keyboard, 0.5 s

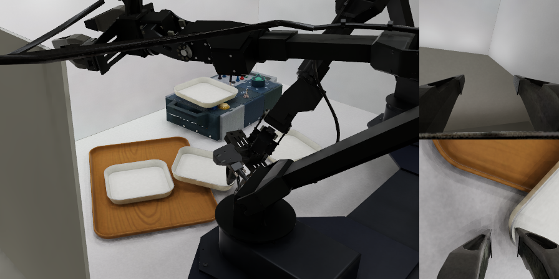R 59 574 845, -37 89 27, -51 -44 74, 21. L -206 190 695, -88 8 47, -45 19 -87, 68. Camera 604, 0 48 88, 100 0 0

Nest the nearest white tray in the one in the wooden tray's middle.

R> a1 f3 w1
